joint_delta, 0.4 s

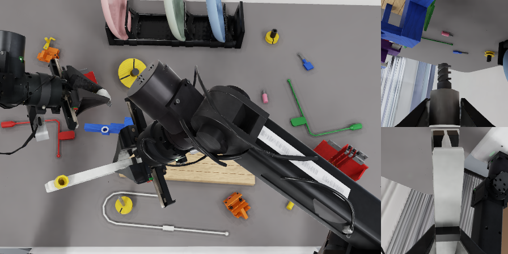R joints 59 103 122 -72 -23 130, 172 100 314, -5 64 -76, -91 -35 -23, 12. L joints -1 87 81 -57 53 -132, 339 157 249, 25 -79 -57, 90 40 -16, 20. Camera -5 9 853, 42 -4 -91, 0 -100 4

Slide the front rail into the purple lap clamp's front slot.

R480541471504557558488 L500500500500500500480
